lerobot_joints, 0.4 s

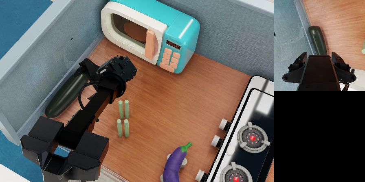R joints 12 15 17 41 62 6, 306 160 103, -8 59 -80, -30 -78 -55, 56. Camera -11 -160 857, 42 25 -87, 51 -86 0
{"j1.pos": 11.7, "j2.pos": 15.0, "j3.pos": 17.1, "j4.pos": 40.7, "j5.pos": 61.8, "j6.pos": 6.0, "grip.pos": 99}

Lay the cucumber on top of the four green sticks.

{"j1.pos": 18.0, "j2.pos": 14.1, "j3.pos": 25.1, "j4.pos": 43.0, "j5.pos": 45.3, "j6.pos": -5.0, "grip.pos": 100}
